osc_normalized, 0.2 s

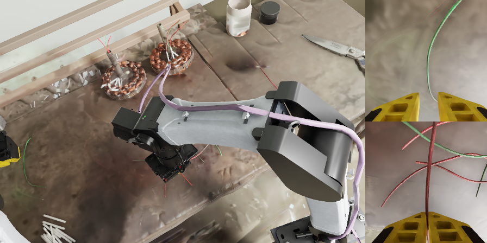R 234 16 59, -2 -1 -100, 37 -93 1, 1. L 402 429 60, -2 -1 -100, 11 -99 1, 17. Camera 1 3 714, 47 -5 -88, -30 -95 -10

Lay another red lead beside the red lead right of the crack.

[0.072, -0.234, -0.014, -0.015, 0.013, -0.010, 1.00, -0.090, -0.246, -0.034, -0.010, 0.018, -0.201, 0.50]
